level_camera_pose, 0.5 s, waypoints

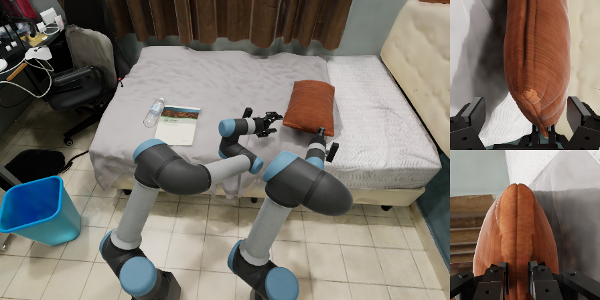R 454 859 846, 37 18 91, -7 98 -16, 13. L 251 839 873, 87 29 39, 27 -96 12, 68. Camera 1475, 0 76 65, 100 0 0
R613715462537518591493598484013 L563710468587529539527404512068

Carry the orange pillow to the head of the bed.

R614715462537518591493598484000 L576714474587529539527404512060
